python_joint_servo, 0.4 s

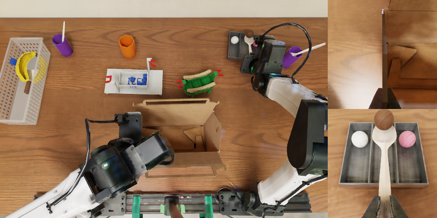R joints -4 110 63 7 3 3, 506 -301 87, 75 -11 -65, -14 -99 0, 10. L joints -59 63 56 -67 -26 -57, 174 111 184, 50 4 -86, 5 -100 -1, 3. Camera 61 33 788, 33 -1 -94, 0 -100 1
right.servo_j([-0.064, 1.920, 1.100, 0.128, 0.048, 0.046])
right.gripper.move(0.010)
left.servo_j([-1.033, 1.097, 0.978, -1.173, -0.449, -0.998])
left.gripper.move(0.003)

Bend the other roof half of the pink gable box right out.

right.servo_j([-0.078, 1.646, 1.046, -0.105, -0.130, -0.115])
right.gripper.move(0.000)
left.gripper.move(0.000)
